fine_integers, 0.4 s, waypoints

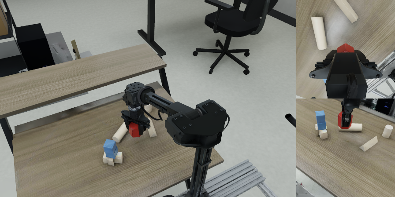R 293 28 105, -3 0 -100, -80 -60 3, 40. Camera -143 193 668, 66 -32 -68, -42 -91 1
29313,2805,10537,27931,-13969,-413,3971

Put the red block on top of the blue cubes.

28533,7582,13336,27905,-14098,-274,3418
